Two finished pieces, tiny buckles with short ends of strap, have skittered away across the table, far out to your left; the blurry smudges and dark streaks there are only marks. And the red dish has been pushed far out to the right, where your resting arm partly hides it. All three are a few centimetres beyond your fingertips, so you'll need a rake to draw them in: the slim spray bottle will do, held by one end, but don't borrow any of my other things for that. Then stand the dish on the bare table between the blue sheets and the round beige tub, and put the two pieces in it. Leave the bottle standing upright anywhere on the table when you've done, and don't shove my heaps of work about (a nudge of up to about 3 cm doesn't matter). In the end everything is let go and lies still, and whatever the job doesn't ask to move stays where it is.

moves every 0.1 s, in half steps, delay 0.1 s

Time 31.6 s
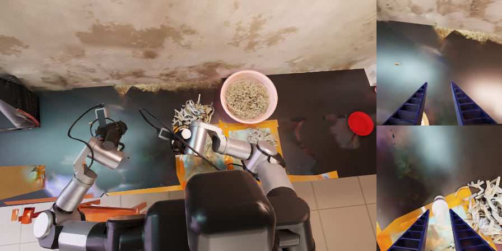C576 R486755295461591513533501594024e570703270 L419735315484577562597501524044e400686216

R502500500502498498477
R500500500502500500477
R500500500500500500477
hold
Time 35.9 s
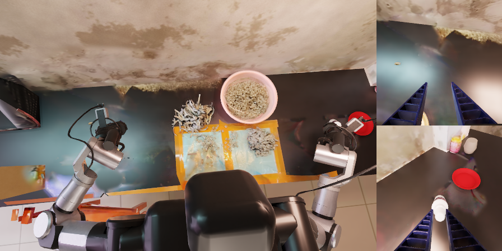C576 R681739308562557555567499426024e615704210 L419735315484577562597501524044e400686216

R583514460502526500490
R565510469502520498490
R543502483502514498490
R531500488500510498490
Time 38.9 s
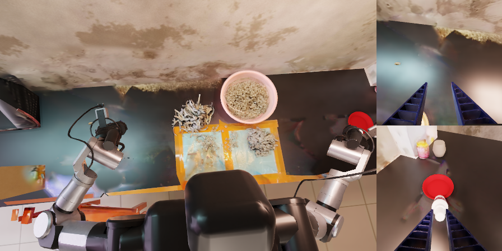C576 R705743306571555544553500415024e619701222 L419735315484577562597501524044e400686216

R561532541
R538542525
R515544511
R508534507
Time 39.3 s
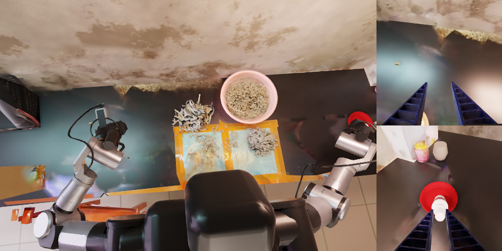C576 R715750313571555544553500415024e622697234 L419735315484577562597501524044e400686216

R504526504
R502520504
R490510499
R481508492
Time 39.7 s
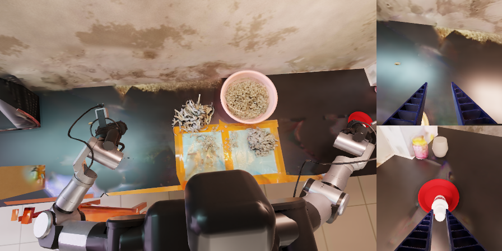C576 R715753313571555544553500415024e621697235 L419735315484577562597501524044e400686216

R471508484
R467504479
R462500475
R456502471
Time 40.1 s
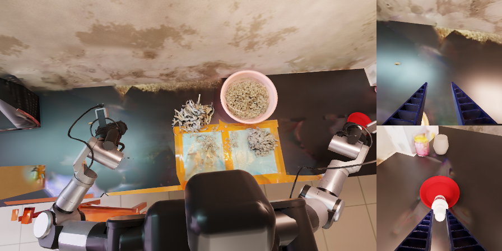C576 R709754309571555544553500415024e618702228 L419735315484577562597501524044e400686216

R443504464
R433504459
R429504456
R431502457
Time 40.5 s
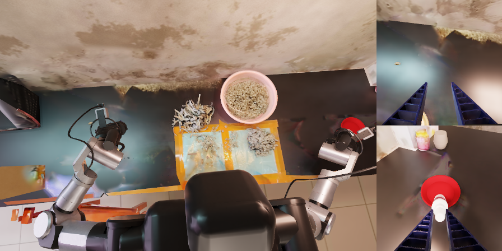C576 R696754301571555544553499415024e612707217 L419735315484577562597501524044e400686216

R431502457
R431502457
R440490465
R450476474e471506466
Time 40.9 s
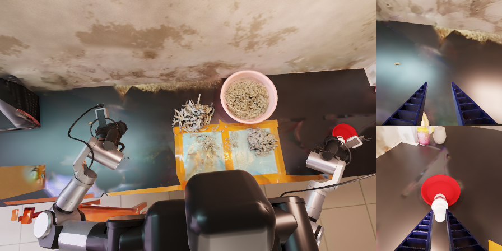C576 R683753293571555544553500415024e605710207 L419735315484577562597501524044e400686216

R479454490
R500440500
R508456505
R502488502
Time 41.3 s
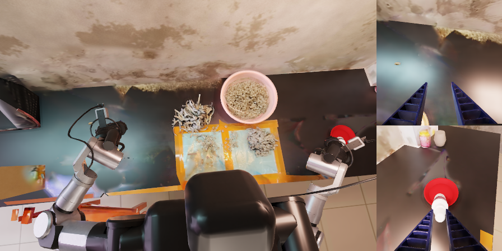C576 R681743292571555544553500415024e604710204 L419735315484577562597501524044e400686216

R498504498
R498504498
R498504498
R498504500
R498504500
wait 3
R488504523493494510490
R476504546487490517490
R466496584480482523490
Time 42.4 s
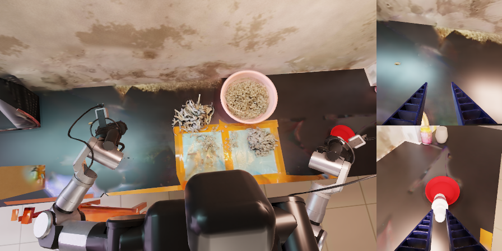C576 R679744296566562543556499417024e609707210 L419735315484577562597501524044e400686216

R454500603476478530490
R451498613473478534490
R449500610471478534490
R452500607471478534490
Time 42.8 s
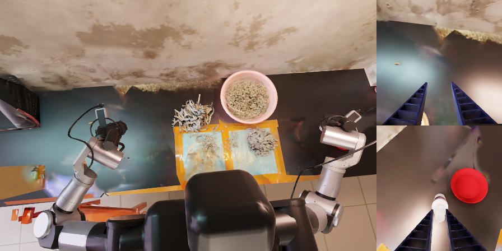C576 R668745317541583537569498428023e619698234 L419735315484577562597501524044e400686216

R452504603471478534490
R469520568480488523490
R481538537491496511490
R493542510496498504490
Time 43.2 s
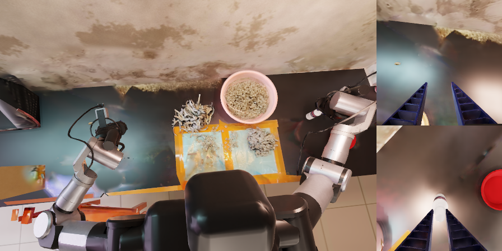C576 R662750332523593528577501436023e620687256 L419735315484577562597501524044e400686216

R496530506
R500518502
R498514502
R500506502
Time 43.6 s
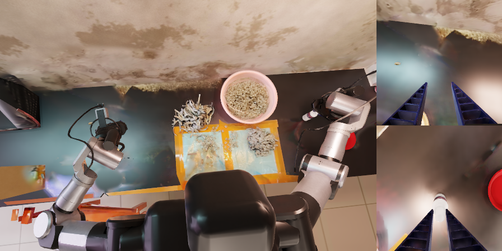C576 R662754333522593528577501436023e618687258 L419735315484577562597501524044e400686216

R498506500
R496506500
R496506500
R496506500
R496506498
R496506498
R496506500
R496506500
R496506498498500502514
R496506498498500502508
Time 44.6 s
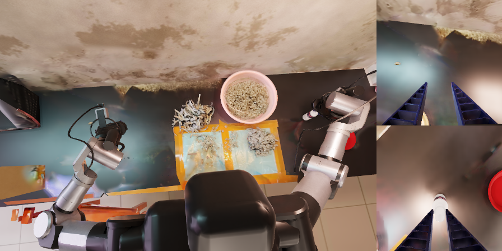C576 R662754333522593528577501436024e618687258 L419735315484577562597501524044e400686216

R498506498500500500506
hold
hold
hold
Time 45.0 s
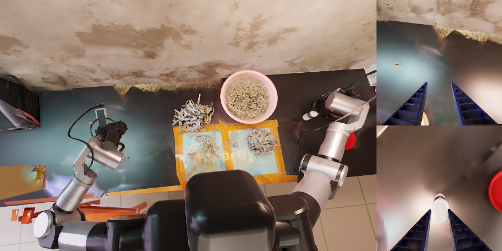C576 R661754333523593528577500436031e618688258 L419735315484577562597501524044e400686216

R491472491500500500525
R483442483500500500525
R494428473504510500482
R503432466508520503470
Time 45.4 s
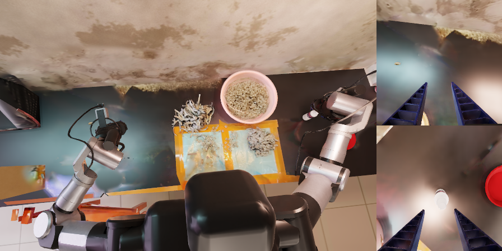C576 R659745329523593528575502434043e620689254 L419735315484577562597501524044e400686216

R517466459516536505482
R531494460522548506500
R536512455519552508500
R537508459521554508500e500528448
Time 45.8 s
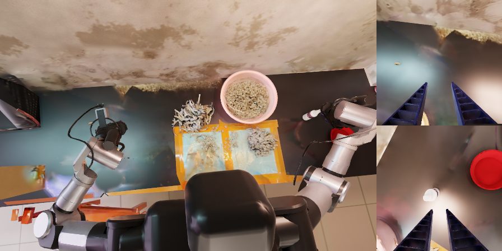C576 R664742321528591532550514414025e621694245 L419735315484577562597501524044e400686216

R535508457522554506500e496528450
R536512455522552506500
R533514460521552508500
R533516460521554508500
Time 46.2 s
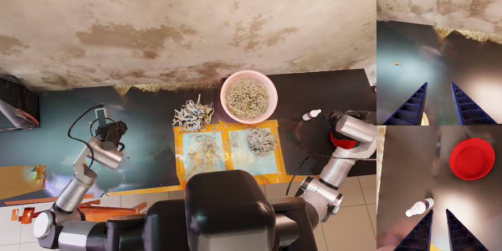C576 R671745312537587533511531406025e618700236 L419735315484577562597501524044e400686216

R531520462521552508500
R529524462521552508500
R533536460525552510500
R533546458527550512500
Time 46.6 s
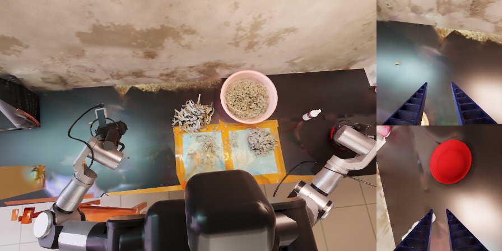C576 R678750305544584532473546416025e612707232 L419735315484577562597501524044e400686216

R534558454527550512500
R529562462527550512500
R525562464523548512500
R522556472523544512500
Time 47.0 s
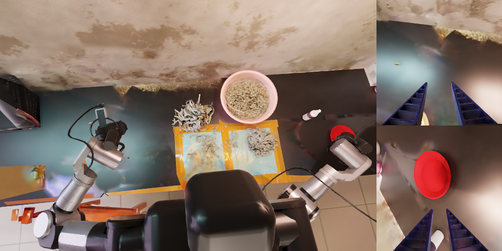C576 R684762296549582531442557442025e605712229 L419735315484577562597501524044e400686216

R513540483517530509500
R509530485512520507500
R506512496506512502500
R500506498
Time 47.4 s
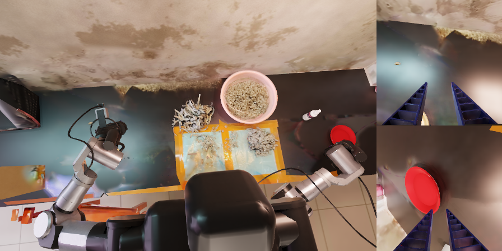C576 R687768292550581530431559458025e601714230 L419735315484577562597501524044e400686216

R498500504
hold
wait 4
R509518511
R521534518
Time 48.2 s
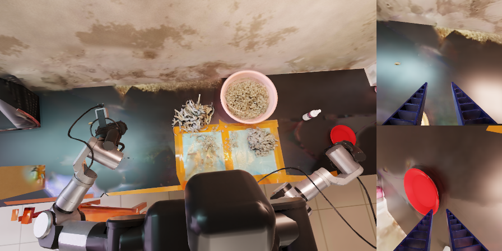C576 R687770294550581530430559458025e601714231 L419735315484577562597501524044e400686216

R523534518
R519530513500498500500
R513522511
R510514507
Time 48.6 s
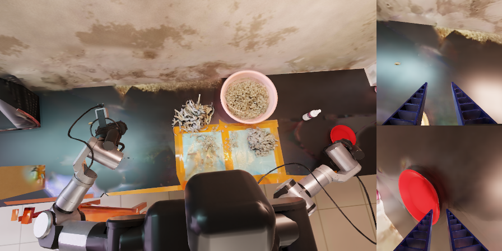C576 R691776296550581530431559458025e604712234 L419735315484577562597501524044e400686216

R504504506500498500475
R502500504500498500475
R500500502500500500489
R498504500500500500495
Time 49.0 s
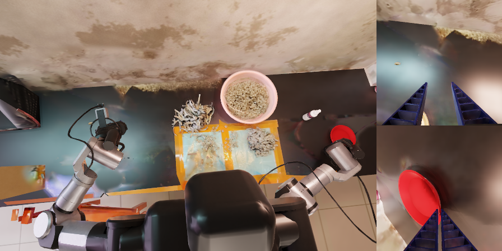C576 R692776297550581531431559458007e605711235 L419735315484577562597501524044e400686216

R498504500500500500495
R498504500498500500495
R498504498
R496504498
